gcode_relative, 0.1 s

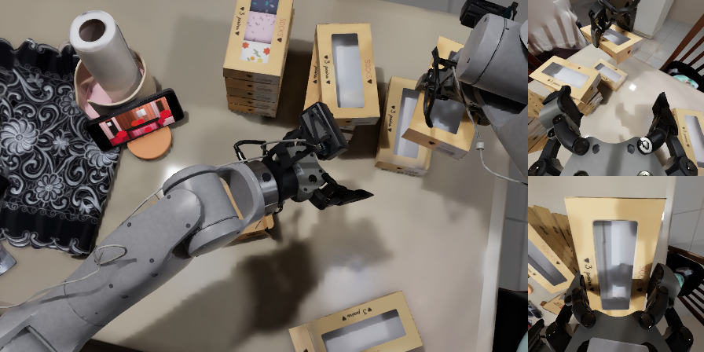R 598 -212 177, 28 -5 -96, -15 -99 1, 107. L 456 -65 205, 58 -74 -34, -78 -63 3, 121. Camera 227 14 884, 24 5 -97, 22 -98 0

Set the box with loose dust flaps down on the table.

T1 G91 G1 X-1.1 Y0.6 Z-4.9 A0.0 B-0.3 C1.0 S101.9
T2 G91 G1 X-1.1 Y5.7 Z-1.5 A1.1 B0.4 C-0.4 S120.6
